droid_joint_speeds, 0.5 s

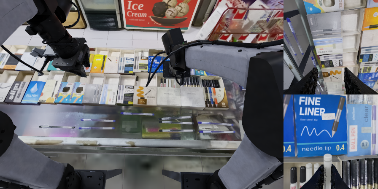R joints 19 112 73 -30 16 18, 421 -132 49, 40 -15 -90, -7 -99 14, 11. L joints -1 104 97 -82 8 -84, 336 203 179, 1 -13 -99, 99 -14 3, 39. Camera 57 7 558, 45 1 -89, 2 -100 0

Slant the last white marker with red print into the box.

[-0.01, 0.00, -0.01, -0.06, -0.05, -0.01, 0.99, 0.00, 0.00, 0.00, 0.00, 0.00, 0.00, 0.58]
